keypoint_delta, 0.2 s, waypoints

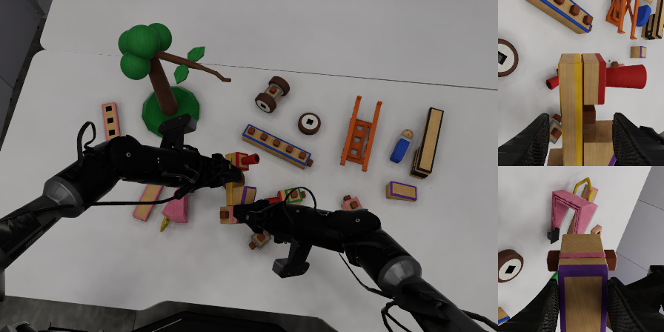R -3 704 172, -75 58 31, -64 -75 -15, 31. L -43 684 233, 66 74 14, 75 -65 -9, 43. Camera 870, 0 94 35, 100 0 0

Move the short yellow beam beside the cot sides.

R500501500491489498507507501 L515519499496504500502497500
